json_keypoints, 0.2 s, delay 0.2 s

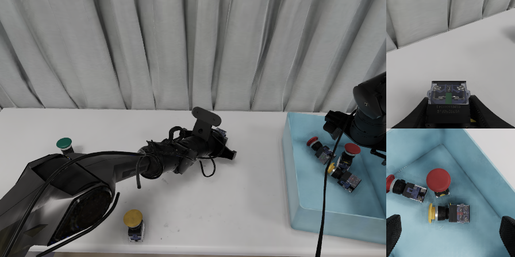R 415 -390 142, 33 -37 -87, -74 -67 0, 100. L 543 -88 46, 73 -50 -45, -57 -82 0, 36. Camera 4 -11 556, 75 -1 -66, -1 -100 1
{"right": {"points": [374.8, -345.3, 245.8, 459.1, -349.4, 141.5, 370.2, -429.8, 141.8]}, "left": {"points": [455.3, -27.9, 100.5, 527.6, -111.4, 46.0, 559.2, -65.5, 46.0]}}

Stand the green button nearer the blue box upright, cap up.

{"right": {"points": [349.1, -286.2, 249.2, 430.5, -274.9, 142.9, 357.5, -370.9, 145.2]}, "left": {"points": [450.6, -16.1, 104.9, 531.2, -82.0, 44.4, 542.8, -65.7, 45.3]}}
